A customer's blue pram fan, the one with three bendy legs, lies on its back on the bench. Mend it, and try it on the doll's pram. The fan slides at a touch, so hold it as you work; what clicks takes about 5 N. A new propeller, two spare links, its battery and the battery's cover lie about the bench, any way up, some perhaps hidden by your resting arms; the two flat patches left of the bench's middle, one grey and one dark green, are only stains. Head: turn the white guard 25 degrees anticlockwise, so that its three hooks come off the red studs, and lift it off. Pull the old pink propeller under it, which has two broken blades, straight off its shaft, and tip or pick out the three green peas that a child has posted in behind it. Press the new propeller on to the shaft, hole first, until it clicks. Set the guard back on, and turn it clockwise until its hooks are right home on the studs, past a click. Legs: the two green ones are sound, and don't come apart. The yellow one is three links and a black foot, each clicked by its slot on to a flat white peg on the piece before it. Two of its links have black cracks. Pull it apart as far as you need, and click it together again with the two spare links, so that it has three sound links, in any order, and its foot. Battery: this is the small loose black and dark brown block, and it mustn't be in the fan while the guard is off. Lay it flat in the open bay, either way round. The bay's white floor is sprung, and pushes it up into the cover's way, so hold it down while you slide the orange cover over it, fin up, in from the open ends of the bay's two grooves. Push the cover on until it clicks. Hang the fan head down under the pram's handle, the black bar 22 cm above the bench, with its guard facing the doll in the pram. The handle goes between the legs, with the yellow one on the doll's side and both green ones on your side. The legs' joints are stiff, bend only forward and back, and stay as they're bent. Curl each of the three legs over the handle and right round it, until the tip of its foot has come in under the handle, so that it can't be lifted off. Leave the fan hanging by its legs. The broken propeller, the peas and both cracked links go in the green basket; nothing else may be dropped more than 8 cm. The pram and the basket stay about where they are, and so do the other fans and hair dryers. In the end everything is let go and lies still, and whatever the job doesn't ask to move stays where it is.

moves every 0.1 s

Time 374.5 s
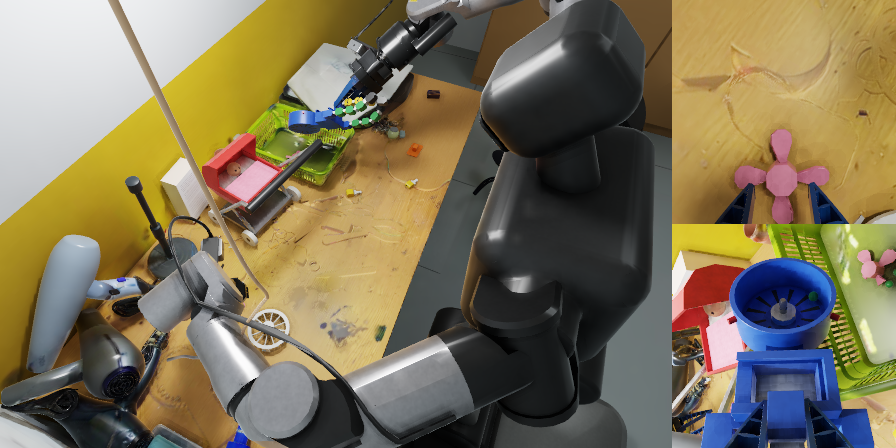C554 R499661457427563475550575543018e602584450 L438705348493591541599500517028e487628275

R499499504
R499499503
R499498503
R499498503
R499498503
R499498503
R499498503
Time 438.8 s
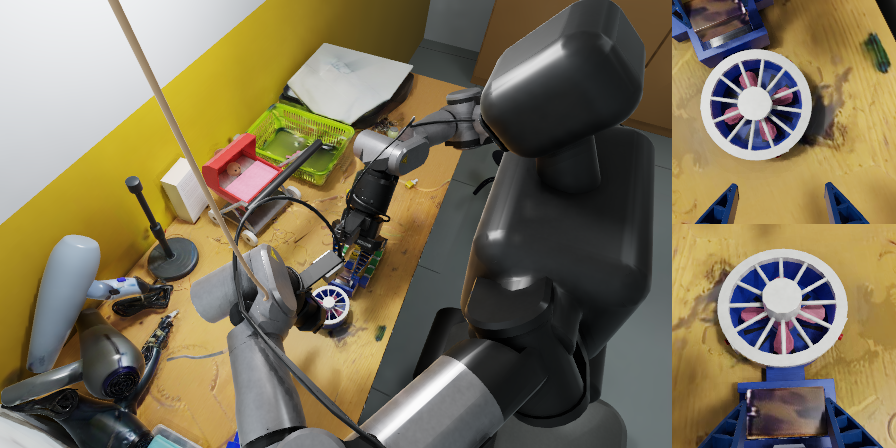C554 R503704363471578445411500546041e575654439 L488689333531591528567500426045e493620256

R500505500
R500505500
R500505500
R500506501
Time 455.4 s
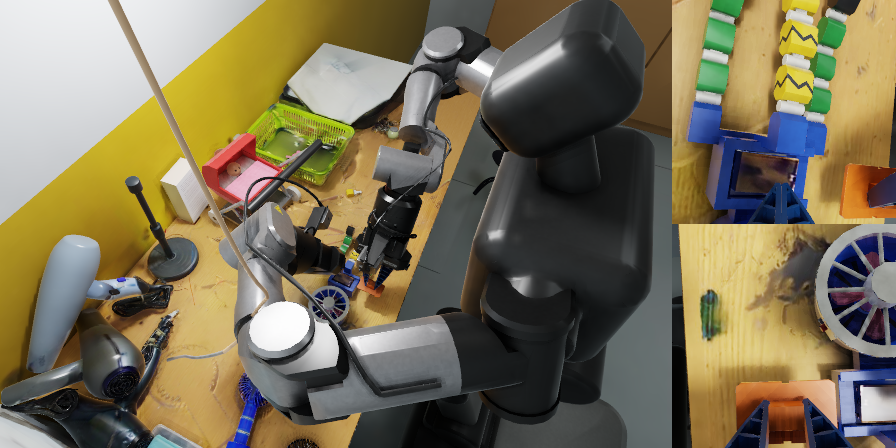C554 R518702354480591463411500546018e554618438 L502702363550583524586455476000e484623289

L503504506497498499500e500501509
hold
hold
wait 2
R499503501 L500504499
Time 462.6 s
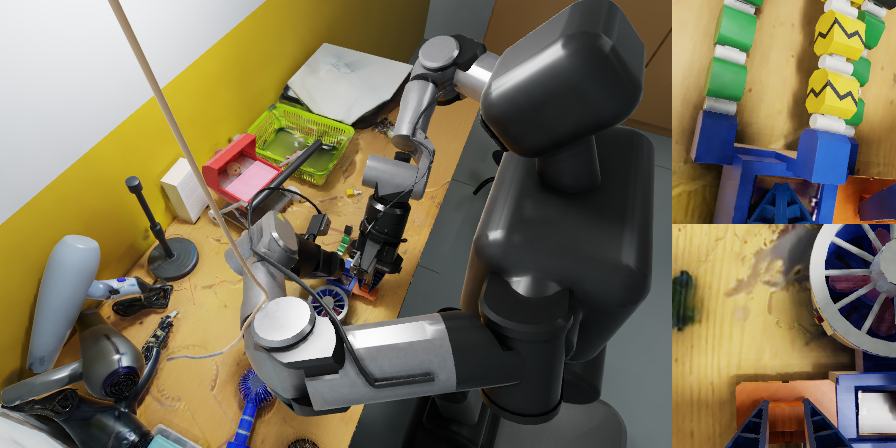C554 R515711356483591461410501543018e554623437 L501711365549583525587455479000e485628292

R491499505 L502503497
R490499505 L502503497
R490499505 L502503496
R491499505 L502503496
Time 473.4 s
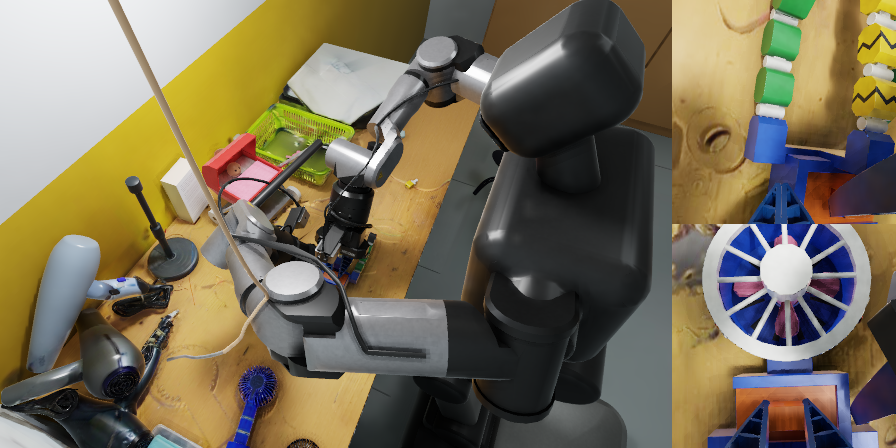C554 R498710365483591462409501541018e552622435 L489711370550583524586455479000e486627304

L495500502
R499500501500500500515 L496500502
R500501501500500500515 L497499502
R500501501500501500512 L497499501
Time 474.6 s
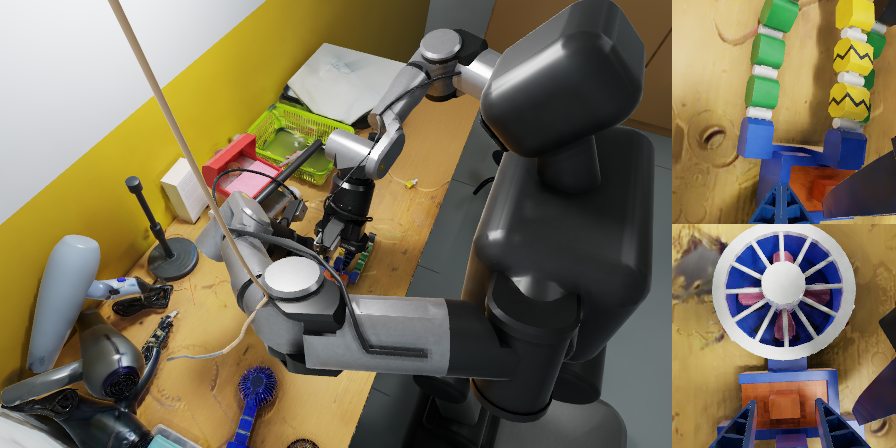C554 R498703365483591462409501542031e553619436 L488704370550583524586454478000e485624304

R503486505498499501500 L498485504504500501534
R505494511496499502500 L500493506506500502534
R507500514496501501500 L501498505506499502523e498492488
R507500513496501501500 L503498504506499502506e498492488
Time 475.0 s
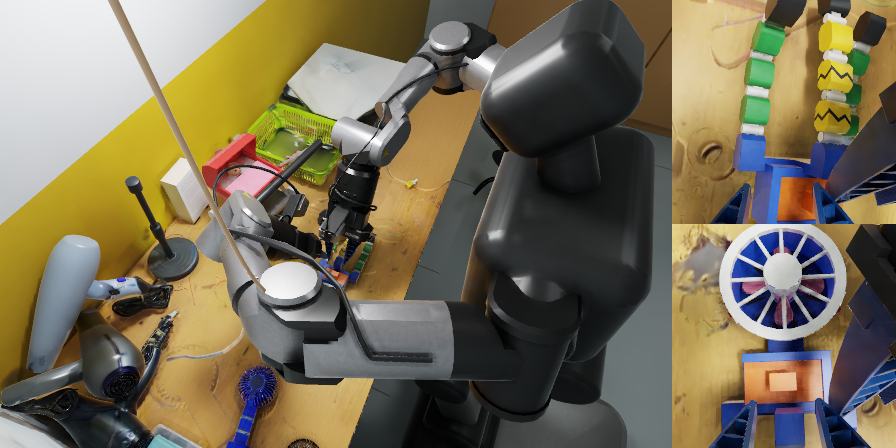C554 R499700369481588457409500542031e558618441 L489701372549582530587457475033e484621300

R506499512495500502500 L503497503506500502500
R505500510496500501500 L501497503505500501500
R506501510497500501500 L500499503505499501500
R507500511496500502500 L500499504505499502500
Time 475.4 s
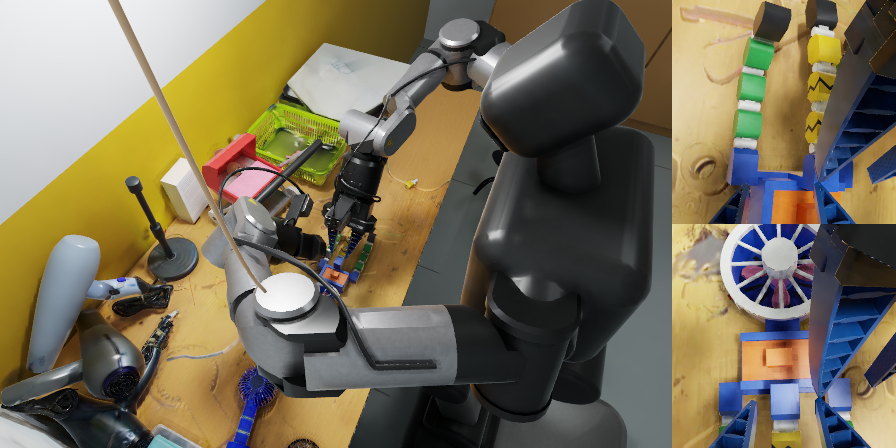C554 R501699374478585452409500541031e564619446 L491701373548580536587460471033e484620296

R508501513495501501500 L501499504505499502500
R508502513495501501500 L501498505506499502500
R507502513495500502500 L501499504506499502500
R507502513495500502500 L501499503506500502500
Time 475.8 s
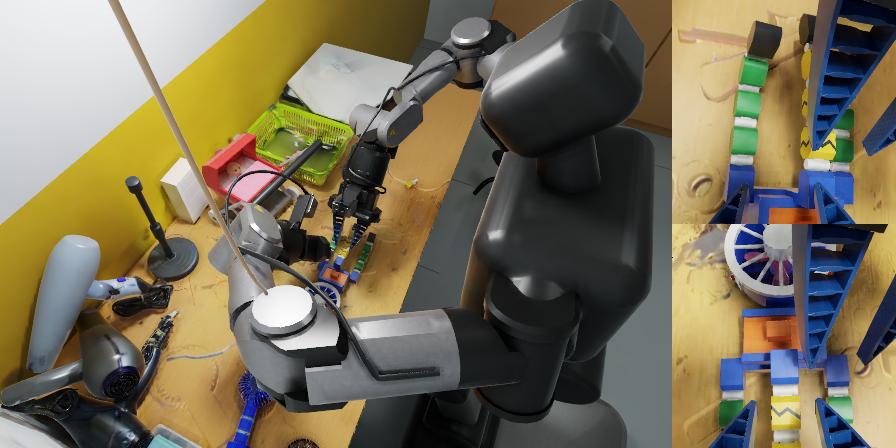C554 R503699379475581447409499541031e572621450 L493700375547578542588464469033e484621292

R507502513496501501500 L501499503506500502500
R505502508 L499499503503499501500
R505501508497500501500 L500499503503499501500
R506500510495500502500 L501499504505499502500
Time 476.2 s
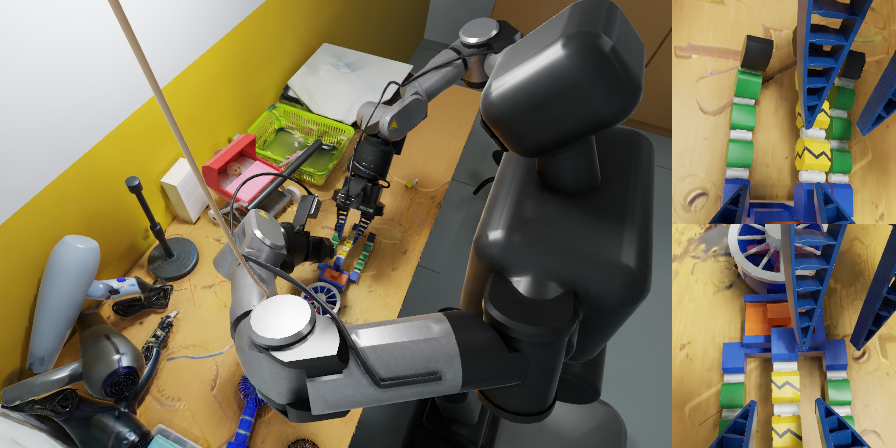C554 R505699383474577442409499541031e578622453 L495700376546576547588467467033e484621289

R507502514495501501500 L501499503506499502500
R506503515496501501500 L500499504506499502500
R505503516496501501500 L501499504506500502500
R505503516495501501500 L501499504505500502500
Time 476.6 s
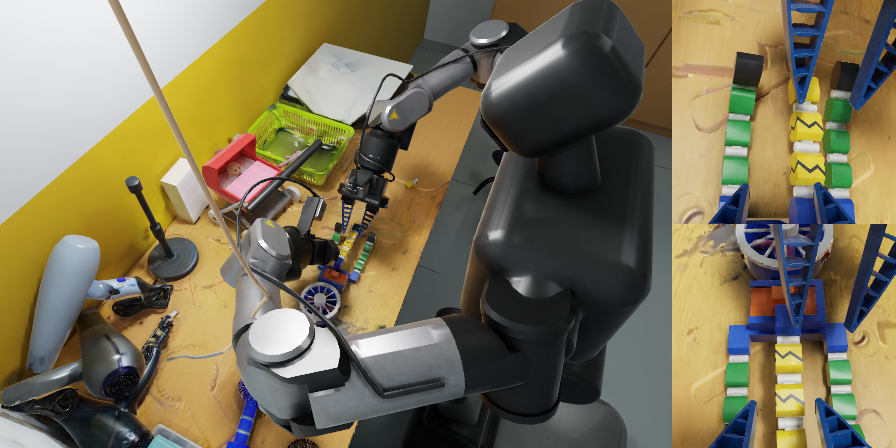C554 R508699388472572437408499540031e584624455 L496700377544573553589472464033e484623285

R505503516496502501500 L500499504505499502500
R504503512498502501500 L499498503504499502500
R501502506 L502499504506499502500
R499501502 L504498507510499503500
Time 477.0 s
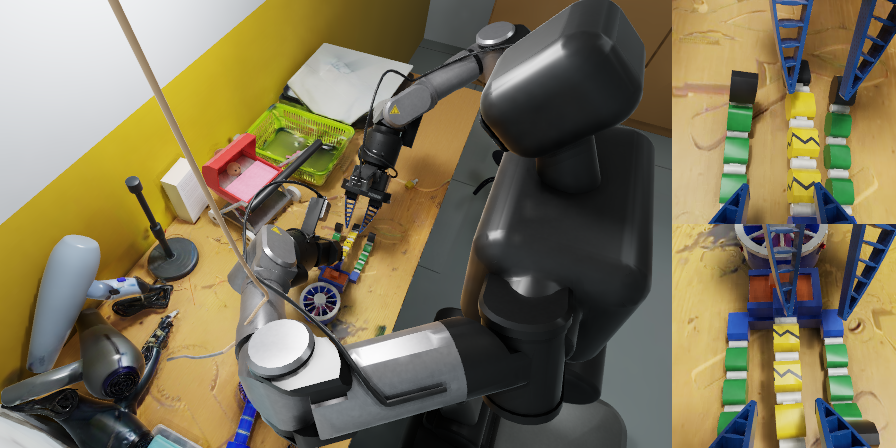C554 R509700391470570435409499541031e588626456 L498700379543569559590477462033e485624282

L505499506510499502500
L503499505508499502500
L503499505508499502500
L503499505507499502500
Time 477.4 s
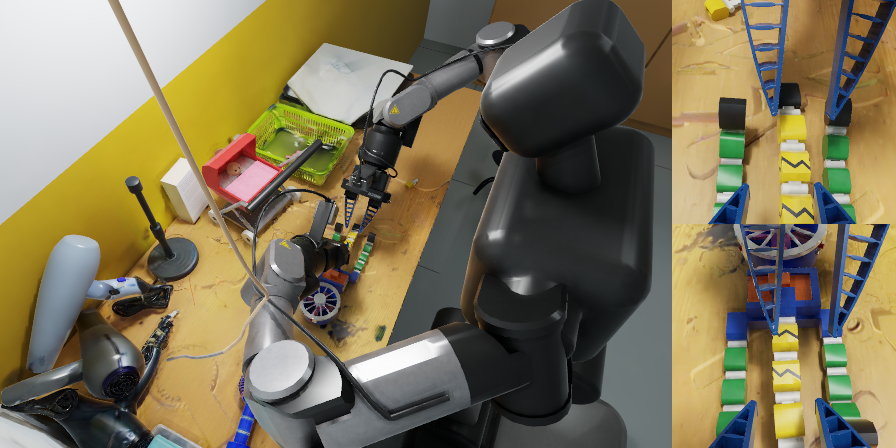C554 R509700391470570436409499542031e588626456 L501700381541562567590484460033e486628278

L502499504506499502500
L501498504506499502500
L500499503506499502500
L500499503505499501500
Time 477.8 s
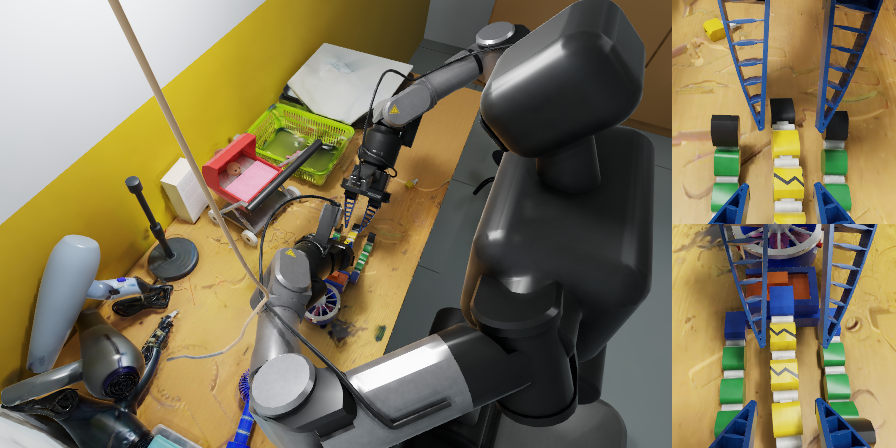C554 R509700391470570436409499542031e588626456 L503700383540557572590489458033e487631275

L499499503504499501500
L499499503504499501500
L500499503504499501500
L501499503504499501500
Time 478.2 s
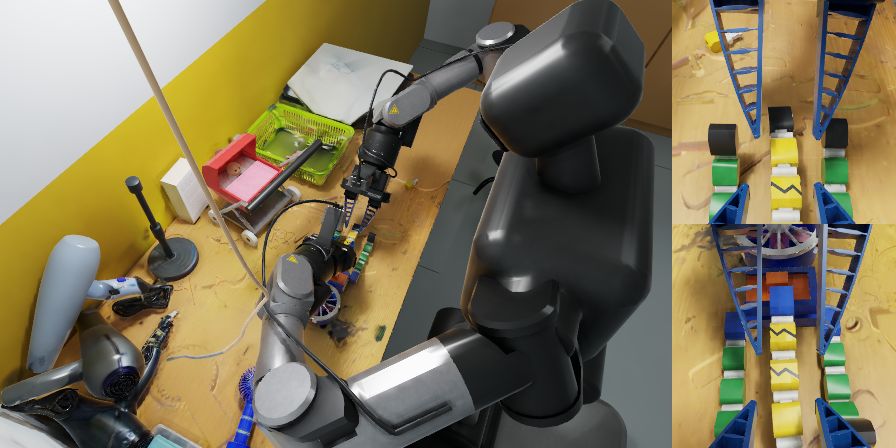C554 R509700391470570436409499542031e588626456 L504700384539553575591492458033e488634273

L501498504504500501500
L500498504504500501500
L499499503504499502500
L499500503503499502500
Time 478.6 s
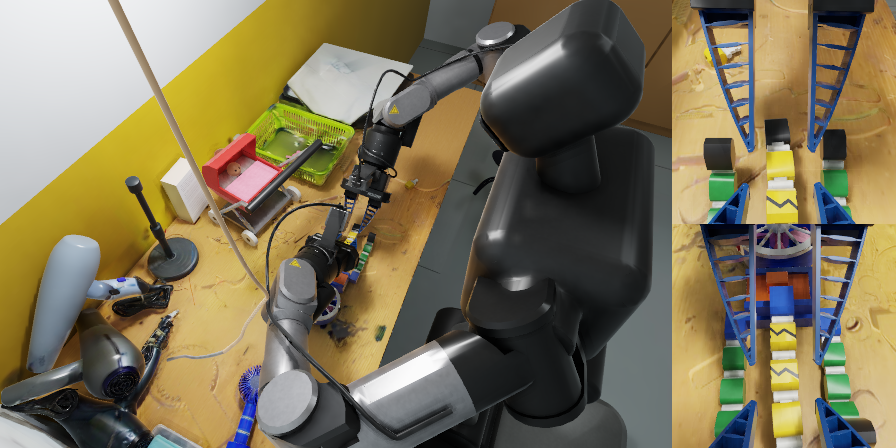C554 R509700391470570436409499542031e588626456 L506699385539550578590496458033e490636272

L500499503503499501500
L499499503504499501500
L500499503504499501500
L499499502503499501500
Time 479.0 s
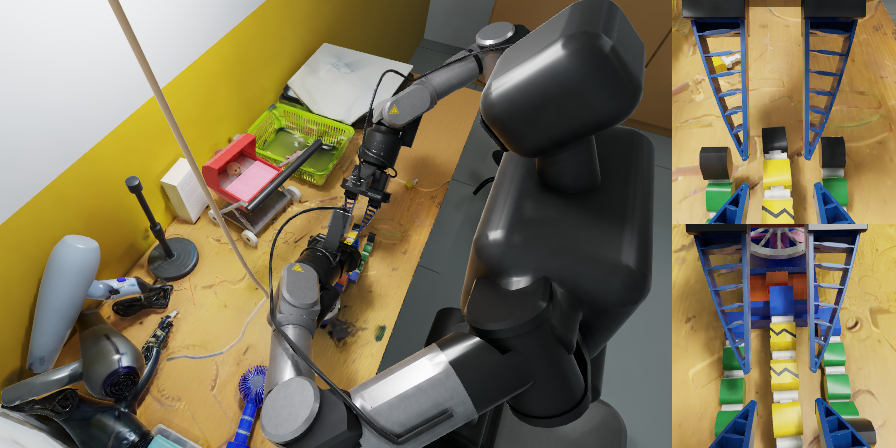C554 R509700391470570436409499542031e588626456 L507699386538546580591499458033e491639271

L498499501
L497499501
L497499501
L497499501
L496499501
L496499501
L496499501
L496499501
L496499501
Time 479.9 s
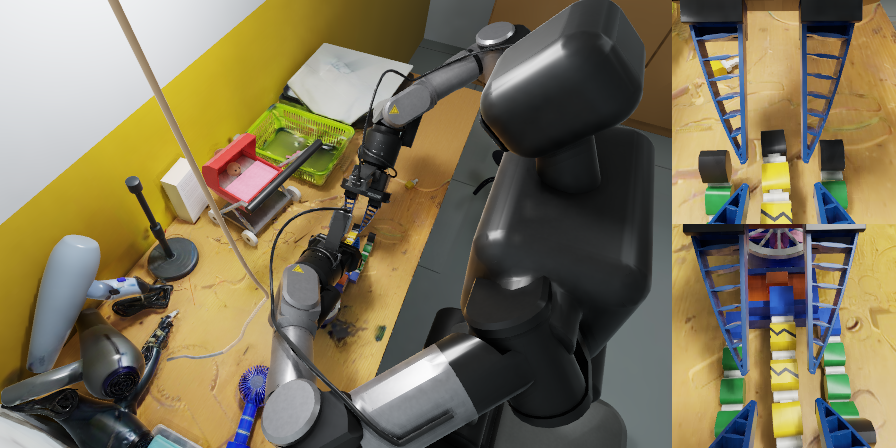C554 R509700391470570436409499542031e588626456 L507699386538546580591499458033e491639271

L497500501
L498500501
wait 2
R500503500500499500500 L499503500
R500506500 L499506500
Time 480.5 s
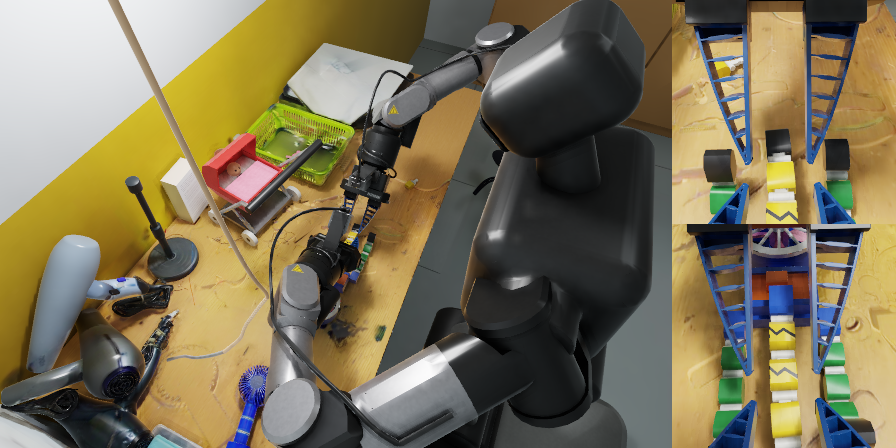C554 R509701391470570435409499541031e588626455 L506700386537546581591500458033e491640271

R501508500500498500500 L499507499
R501507500 L500506499
R500506500 L500505499
R500505500500499500500 L500505499
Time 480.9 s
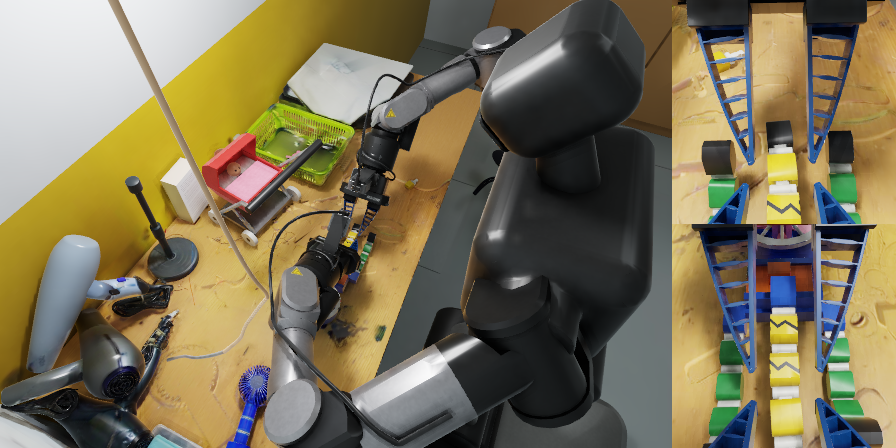C554 R509703391471570435408499540031e587628455 L506702386537546581591500458033e492641271

R500505500 L500504499500499500500
R500505500500498500500 L501504500
R500505500 L502504499
R500504500 L501505499
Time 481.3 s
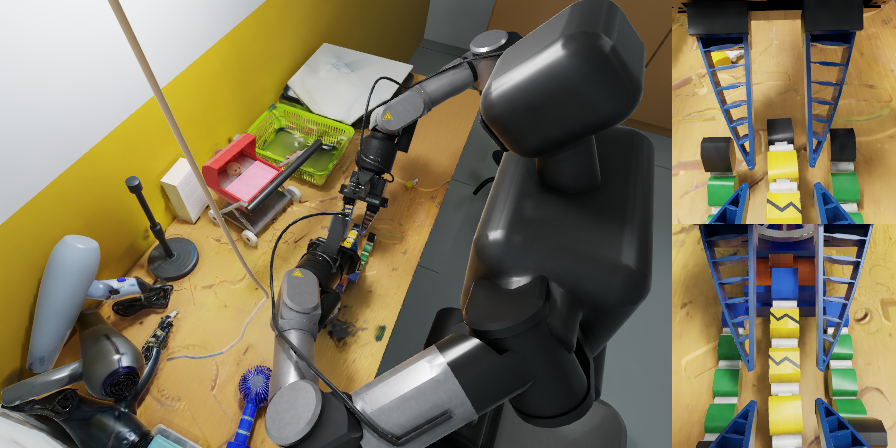C554 R509705391472570434408499538031e586629454 L506703386536546581591500459033e492642271

R500503500 L500505499
R500504500 L501505499
R500504500500498500500 L501504499
R500504500 L501504499
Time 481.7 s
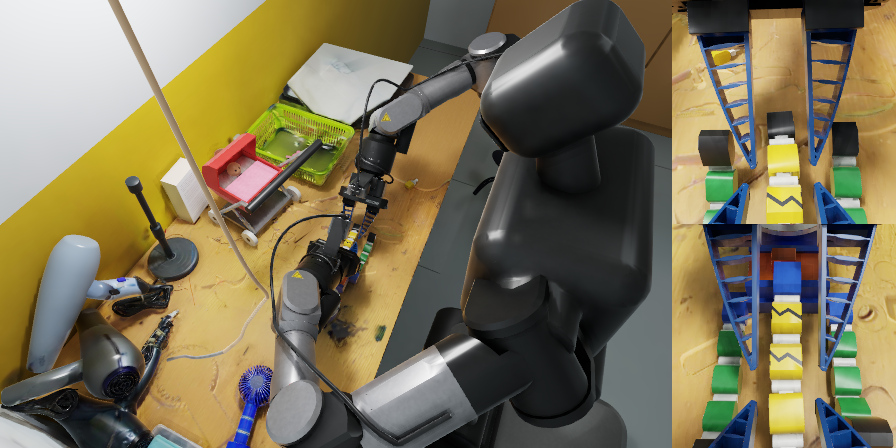C554 R509707391473570434407499537031e586631454 L506705386536546581591500459033e492643272

R499503500 L500504499
R500504500 L500504499
R500504500500499501500 L500504499
R500503500 L501503499
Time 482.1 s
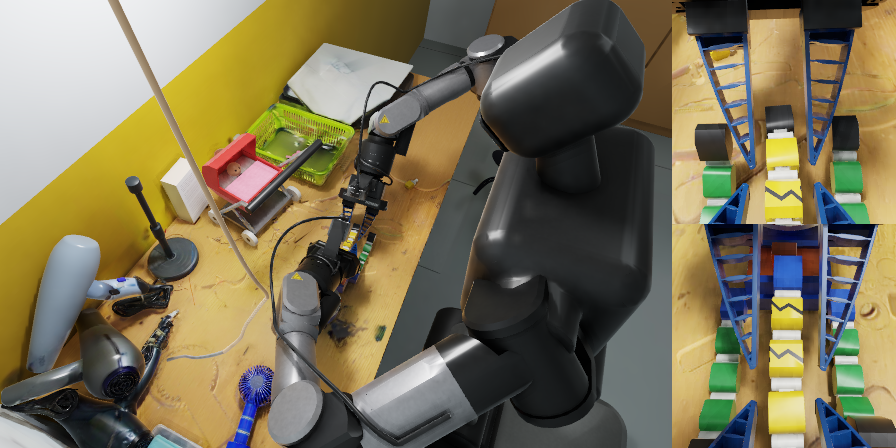C554 R509708391474570434407499536031e585632454 L506706386536546581591500459033e493644272

R500501500500500500468 L501501499500499500466
R500500500500500500468 L500500500500499500466
R500500500500500500482 L501501499500500499481
R500500500500499500483 L501501499500500499483
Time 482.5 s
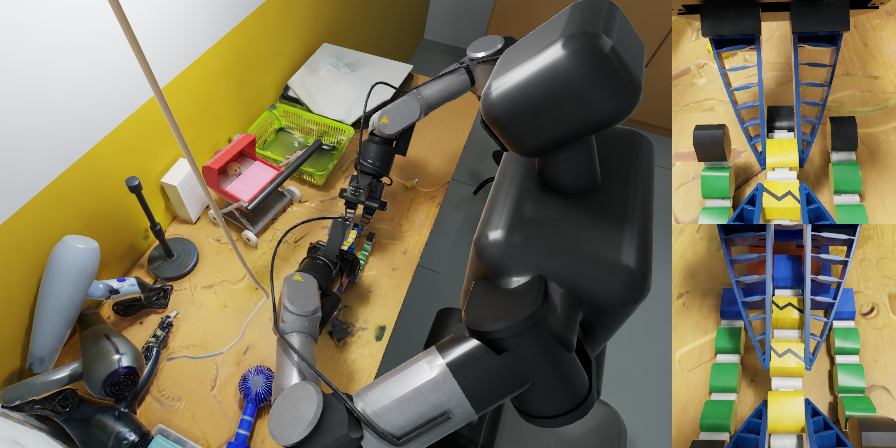C554 R509708391474570434407499536018e585632454 L506706386536545582591500460018e493644272

R500500500500499500483 L500501499499500500483
L500501499499500500483
hold
hold
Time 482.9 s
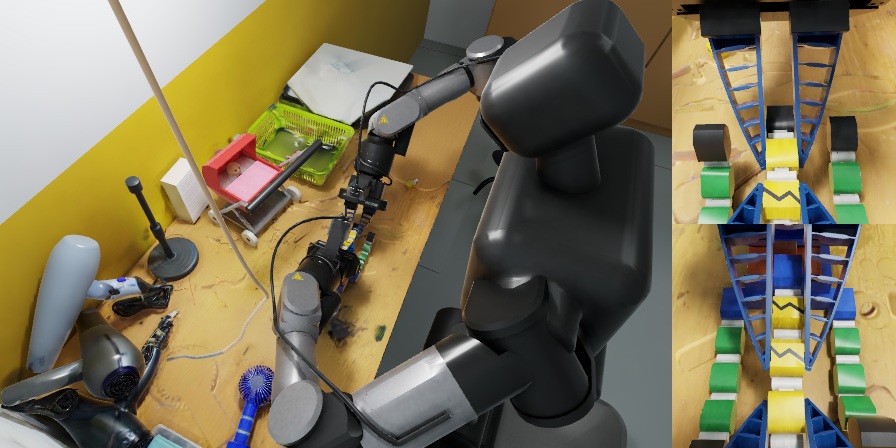C554 R509709391474570434407499536018e585632454 L506706386536546581591500460018e493644272

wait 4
R502500503
R503500506
R503501508
R503502510
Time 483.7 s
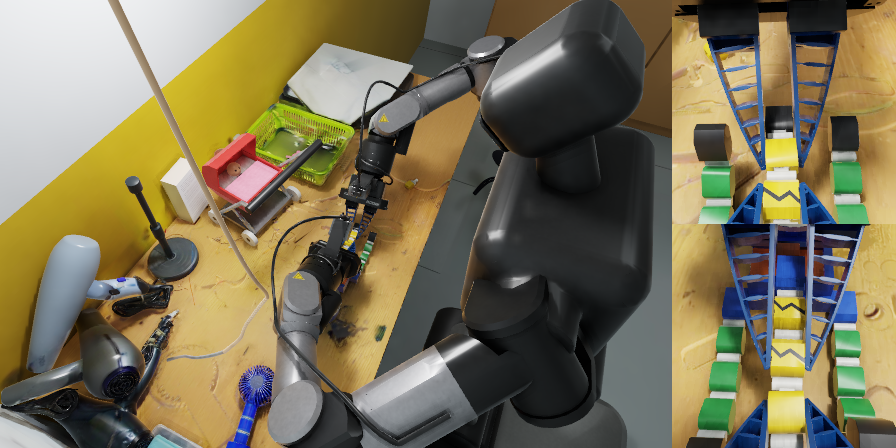C554 R509708391475569433406499534018e586632454 L507706386537546581591500459018e493644272

R502502511 L498502499
R502503512 L498502498
R502503513 L497502498
R503504514 L497503497
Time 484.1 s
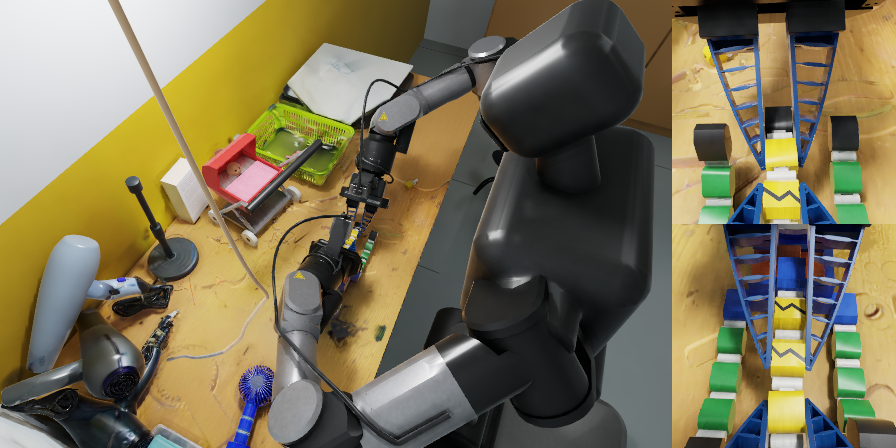C554 R510708392475569432406499534018e586632454 L507705387537545581591500459018e493644272

R502504514502502499490 L496503497
R503505515502502499490 L496504497
R503505516502502499490 L496504497
R502502508
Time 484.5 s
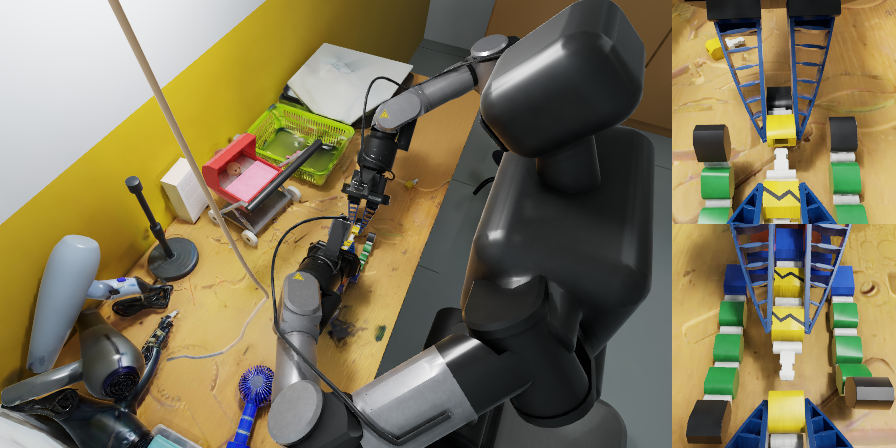C554 R511709396475570433406499535018e588632454 L506706386536546581591500460018e493644272

R501500505
R500500504
R499500502
R500495503
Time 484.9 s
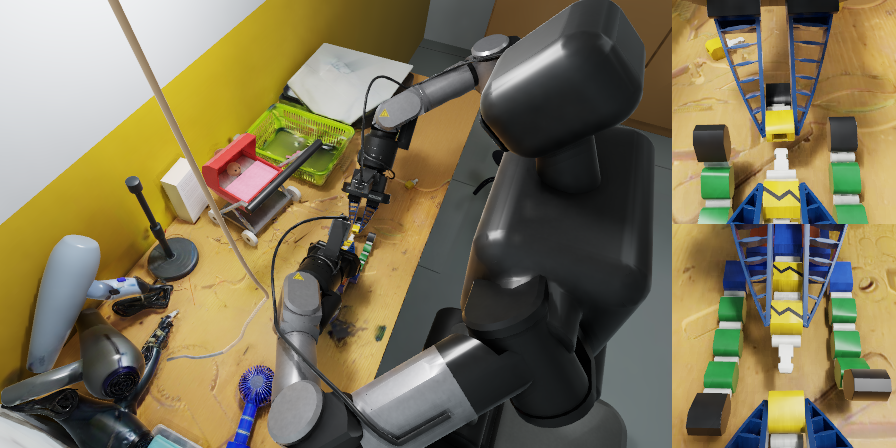C554 R511709397475570433406499535018e588632454 L506706386536546581591500460018e493644272

R501491505
R500492503
R500496500
R501498498
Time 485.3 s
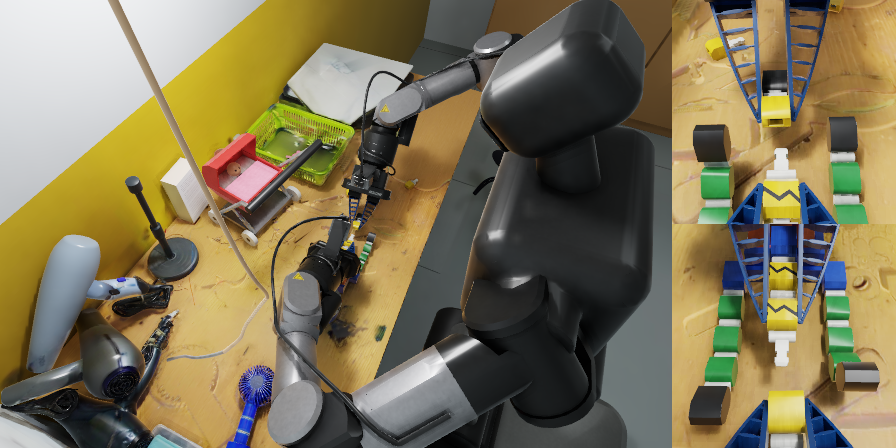C554 R511707398474570434407499536018e589630455 L506706386536546581591500460018e493644272

R501498499
R500498499
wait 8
R503504504502501500490
R505507508503502499490
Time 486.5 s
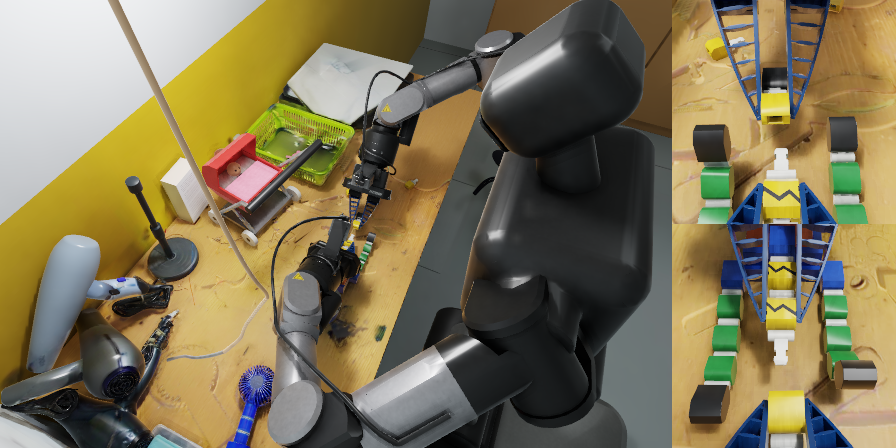C554 R511707399473571435407499537018e590630455 L506706386536546581591500460018e493644272

R508510510503502498490
R508510510503501498490
R508510509503501498490
R508509510503502498490
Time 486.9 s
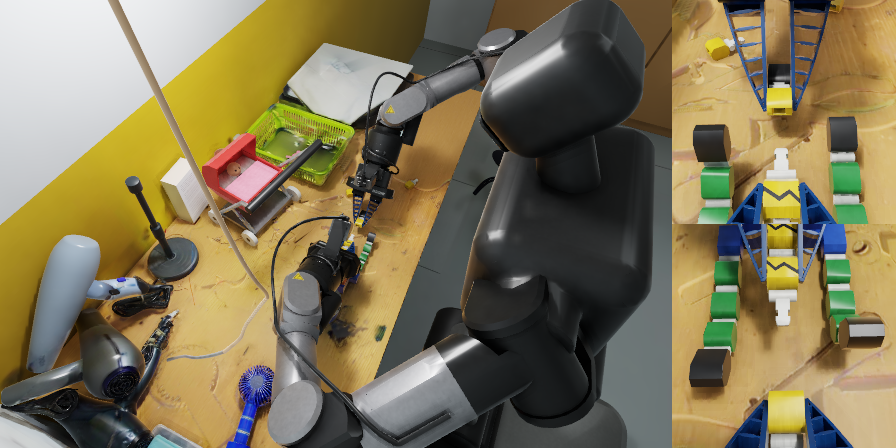C554 R514711403473575439408499539018e591629456 L506706386536546581591500460018e493644272

R508510510503502498490
R508510510503502498490
R509510510503502497490
R508510509503501498490
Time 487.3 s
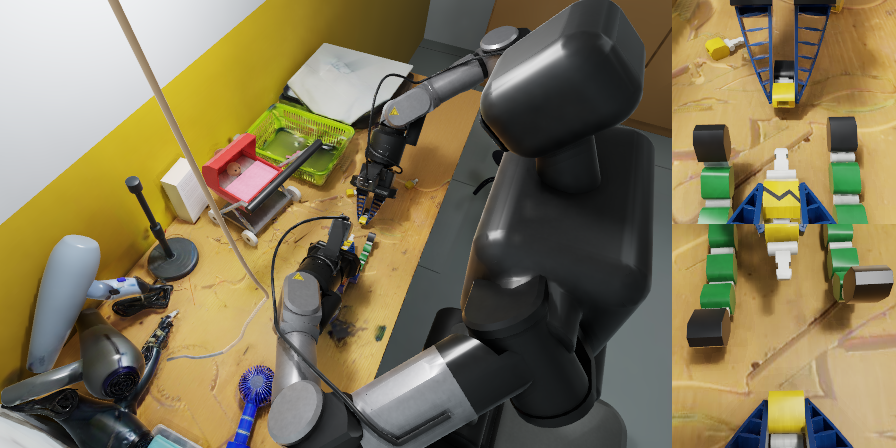C554 R517714408474578443409500541018e593628456 L506706386536546581591500460018e493644272

R505508505
R503508501
R502507500
R501506501
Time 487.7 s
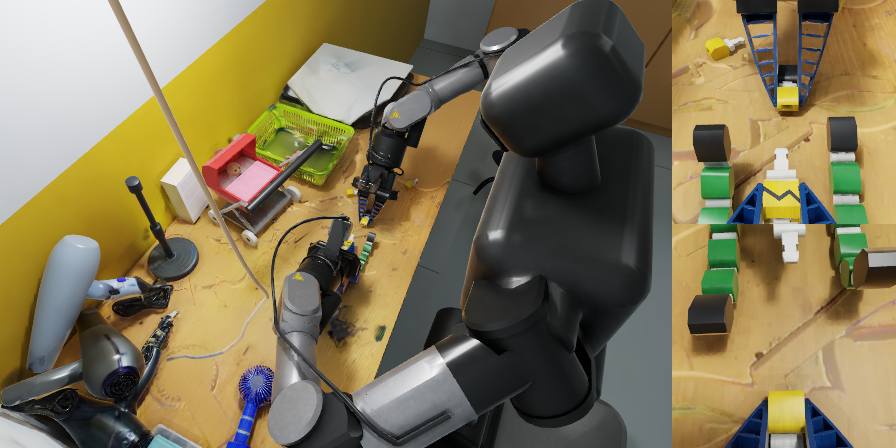C554 R518716408474578443409499541018e593629456 L506706386536546581591500460018e493644272

R500504502
R500503502
R500503502500501499519 L500500499500500500517
R500503502500501499519 L500500499500500500517
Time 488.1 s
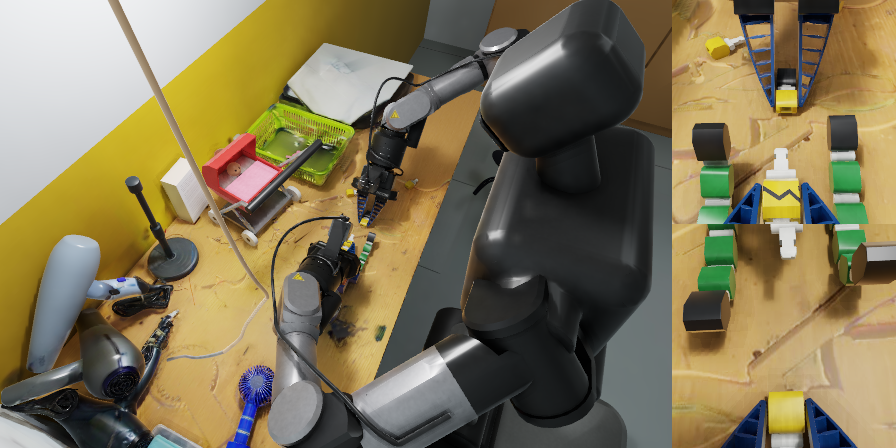C554 R517716408474578443409500541027e593629456 L506706386536546581592500460026e493644272

R501502502500500499515 L500500500500500500513
R501502502
R500502502
R499502501 L501498501
R500502501 L501498501
R500484502 L501487501
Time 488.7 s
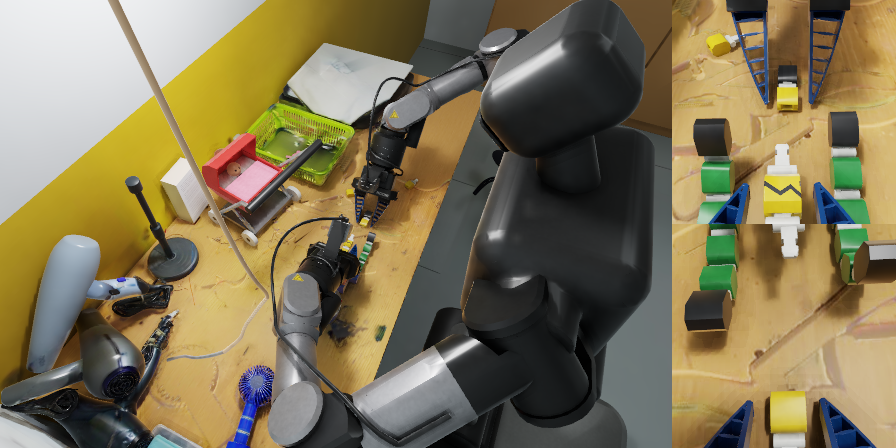C554 R518716408475578443409501541035e593628456 L506706385536546581592499460033e492643271

R500466502 L501475502
R498456501 L500469503
R499456500 L501470502
R499475500 L501482501
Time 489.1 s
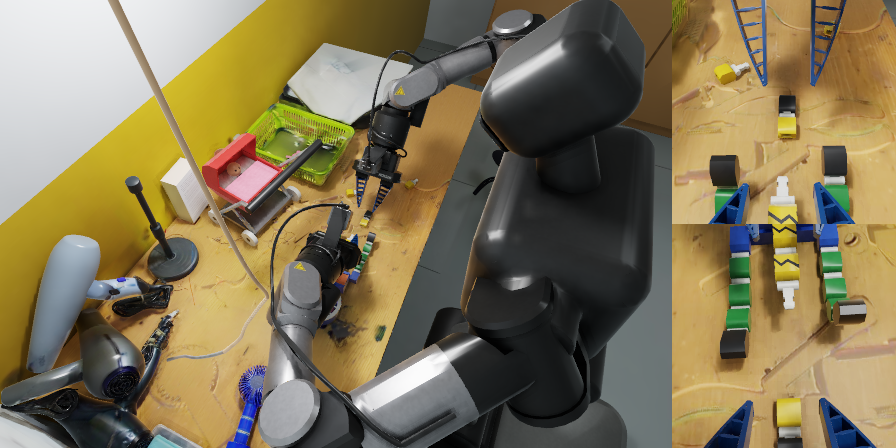C554 R517700408475578443409501542035e596620457 L506696386536546581592499460033e490637270

R499493501 L501494501
L501498501
L501498501
L501498501
L501498501
L501498501
L501498501
L501498501
hold
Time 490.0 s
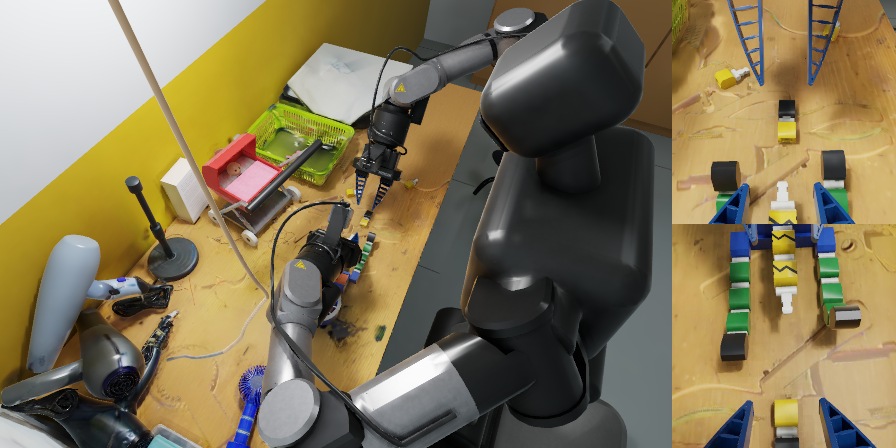C554 R517699408475578443409500541035e596619457 L506695386536546581591500460033e490636269

hold
hold
L496504493e503504494
L487511476501501500500e510510483
L480517462e515513474
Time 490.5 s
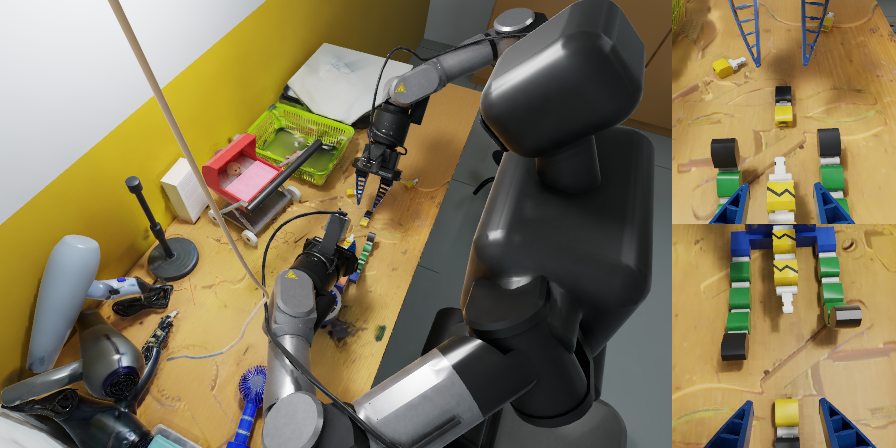C554 R518699408475578443409500541035e596619457 L503697379537545581591501458033e492638266

L483514467501499498500e514510478
L492506485e507505490
L497501497
hold
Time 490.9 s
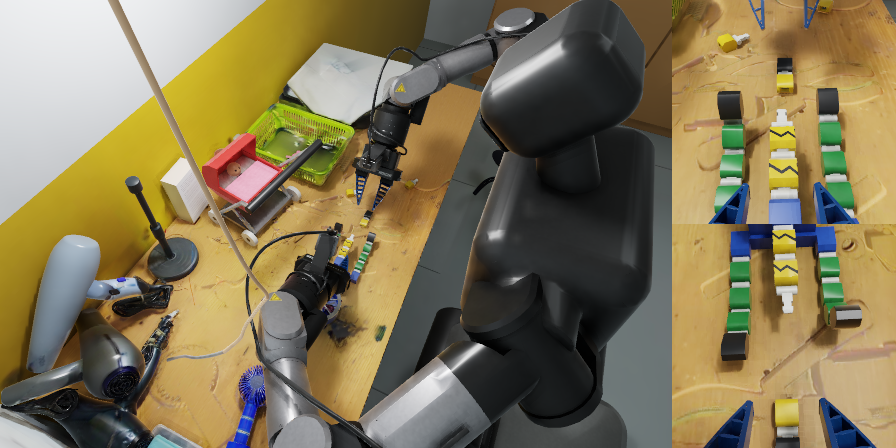C554 R518699408475578443409500541035e595620457 L500700373538544582591499458033e495640262

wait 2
R498501496e498502500
R493503486e492507499
R486504470500499500500e482515496
R482503457e475520494
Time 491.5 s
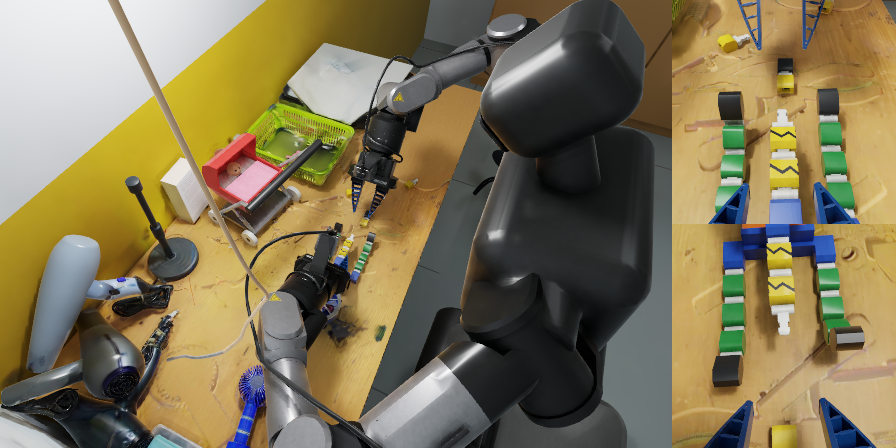C554 R514701402475580445409501542035e591623456 L500700373538544582591500458033e495640261

R478500450498498501500e471523491
R477497448497498502500e471523489
R479495451497499502500e474521488
R483493459497500502500e479517489
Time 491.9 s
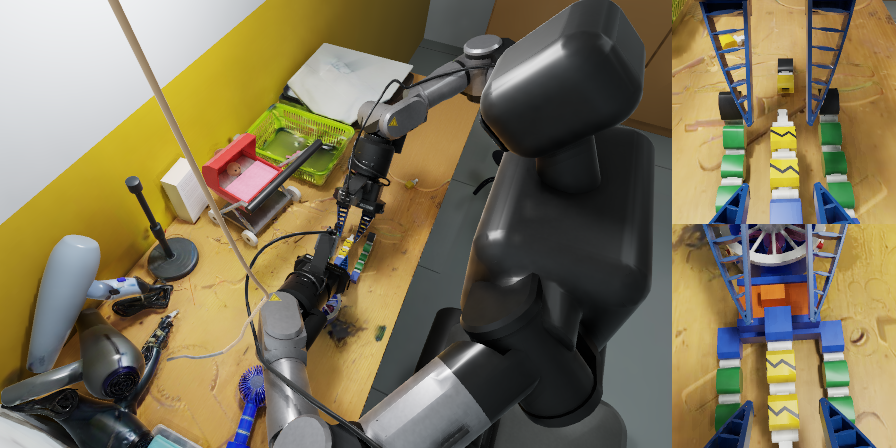C554 R505701383474578443410501543035e581631452 L500700373537544582591500458033e495640261

R490494473498499502500e487510493
R497496487e495504497
R499498495
R499498497
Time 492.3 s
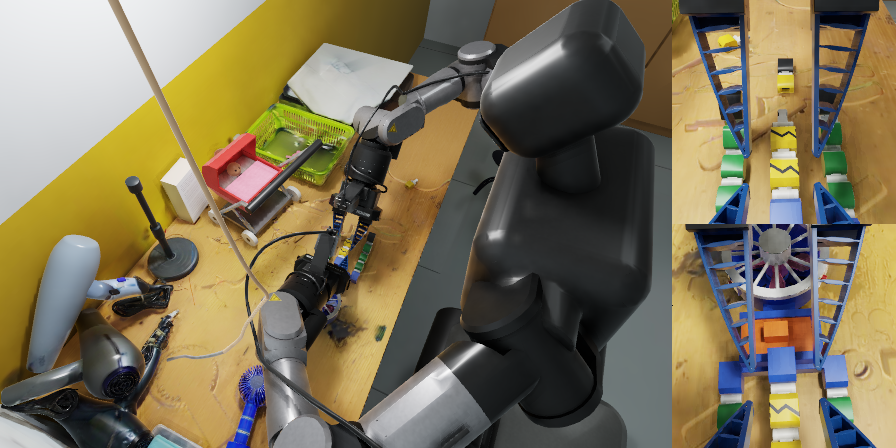C554 R503700379473577442409500542035e578634451 L500700373537544582591500458033e495640261

R500499497
R500499498
R500498497
R500498497
R500498497
R499498498
R499498498
R500499498
R500499498
R500499498
R500499498
R500499498
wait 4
R499503500 L500503500
R499505500 L500505499
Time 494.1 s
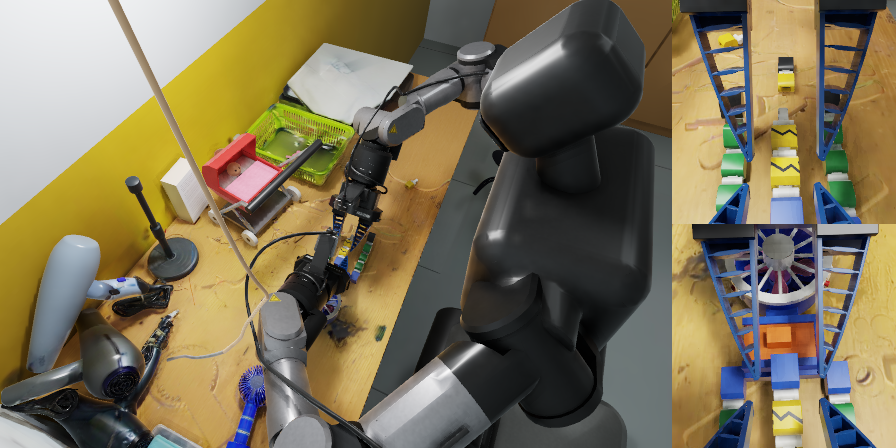C554 R503700378473576441409500541035e578634451 L500701373537544582591500458033e495640262

R500508501 L501505499
R500508503 L501505500
R500508503 L500504501500499500500
R499507503500500500500 L500504500
